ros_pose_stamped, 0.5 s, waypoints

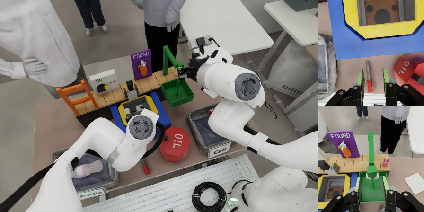R 515 -207 407, 79 9 -61, 11 -99 -1, 42. L 369 36 179, 29 2 -96, 11 -99 1, 35. Camera 53 45 988, 48 -15 -86, -29 -96 0
right_pose: {position: {x: 0.5148, y: -0.2069, z: 0.4070}, orientation: {x: -0.897, y: -0.047, z: -0.439, w: 0.027}}
right_gripper: {position: 0.0422}
left_pose: {position: {x: 0.3694, y: 0.0361, z: 0.1795}, orientation: {x: -0.987, y: -0.054, z: -0.149, w: 0.003}}
left_gripper: {position: 0.0352}

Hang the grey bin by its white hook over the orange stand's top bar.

right_gripper: {position: 0.0418}
left_pose: {position: {x: 0.5519, y: 0.0169, z: 0.2655}, orientation: {x: -0.899, y: -0.047, z: -0.436, w: 0.021}}
left_gripper: {position: 0.0424}
